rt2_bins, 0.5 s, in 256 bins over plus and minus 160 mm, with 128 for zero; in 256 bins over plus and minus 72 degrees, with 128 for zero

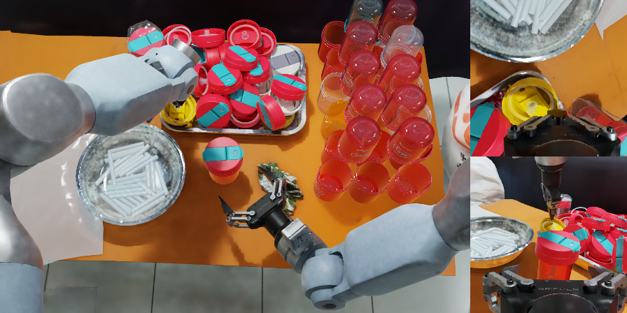R 454 -7 105, 76 53 -38, 60 -80 8, 103. L 679 157 79, 38 14 -92, 51 79 33, 1. Camera 115 2 1086, 37 0 -93, -1 -100 0

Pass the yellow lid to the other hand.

0 124 134 139 121 106 141 0 106 143 164 104 131 126 255
